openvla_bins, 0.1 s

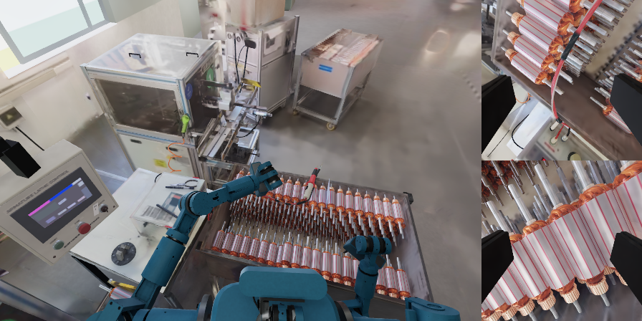R 519 445 1134, 3 48 88, 71 61 -35, 72. L 74 126 1232, -6 34 94, 25 92 -32, 72. Camera 1202, -2 -70 -71

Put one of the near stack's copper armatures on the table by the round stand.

128 128 128 128 128 128 255 141 133 132 137 139 135 255
